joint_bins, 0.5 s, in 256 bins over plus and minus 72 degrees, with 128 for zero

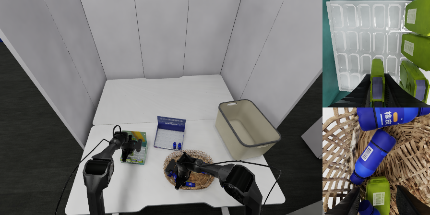R joints 44 112 -66 -4 51 -7, 244 -69 54, -1 -4 -100, 83 -56 1, 43. L joints -7 121 -84 0 49 90, 431 244 61, 14 -2 -99, -98 17 -14, 14. Camera -90 43 994, 70 -1 -72, -5 -100 -3

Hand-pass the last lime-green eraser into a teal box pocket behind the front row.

128 128 132 127 124 129 109 128 128 128 128 128 129 0
